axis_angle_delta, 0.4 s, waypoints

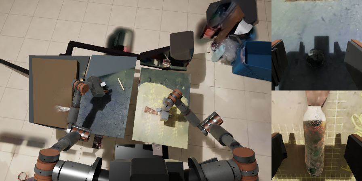R 348 -154 46, 0 0 -100, 98 -17 0, 61. L 533 272 75, 21 -48 -85, -92 -40 0, 56. Camera 79 33 1346, 32 1 -95, -1 -100 -1

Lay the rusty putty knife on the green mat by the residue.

right position: -0.1 -0.3 -2.8; rotation: 0.00 0.11 0.99 0.5; gripper: 5.4
left position: 0.0 0.0 0.0; gripper: 5.6
